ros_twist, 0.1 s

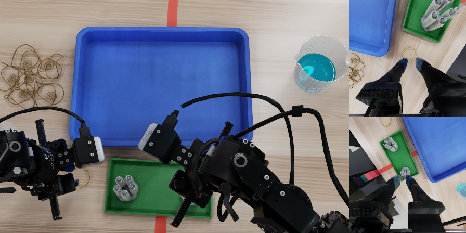R 216 -45 132, 13 28 -95, 91 -42 0, 12. L 222 152 39, 8 -26 -96, -95 -31 1, 19. Camera 53 -39 900, 32 2 -95, 7 -100 0

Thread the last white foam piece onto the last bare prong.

right_twist: {linear: {x: 0.002, y: -0.007, z: -0.007}, angular: {x: 0.00, y: 0.00, z: 0.00}}
right_gripper: {position: 0.008}
left_twist: {linear: {x: 0.000, y: 0.000, z: 0.000}, angular: {x: 0.00, y: 0.00, z: 0.00}}
left_gripper: {position: 0.020}
